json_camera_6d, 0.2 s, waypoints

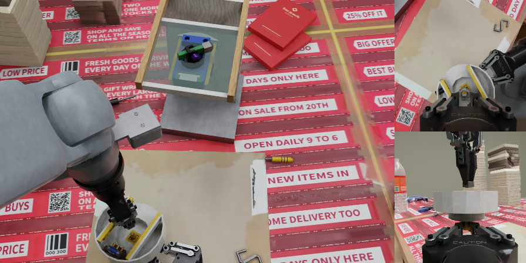R -110 199 782, -86 -42 29, 51 -71 48, 15. L -116 146 717, 8 55 83, 49 71 -52, 21. Camera 840, 0 -51 -86
{"right": {"position": [-0.110, 0.199, 0.782], "rotation": [-0.008, -0.563, -0.827, 0.509, -0.714, 0.481], "gripper": 0.015}, "left": {"position": [-0.116, 0.146, 0.717], "rotation": [0.870, -0.446, 0.210, 0.486, 0.705, -0.516], "gripper": 0.021}}

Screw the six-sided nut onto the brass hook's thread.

{"right": {"position": [-0.108, 0.198, 0.785], "rotation": [-0.031, -0.539, -0.842, 0.509, -0.733, 0.451], "gripper": 0.000}, "left": {"position": [-0.116, 0.146, 0.717], "rotation": [0.870, -0.446, 0.210, 0.487, 0.705, -0.516], "gripper": 0.005}}
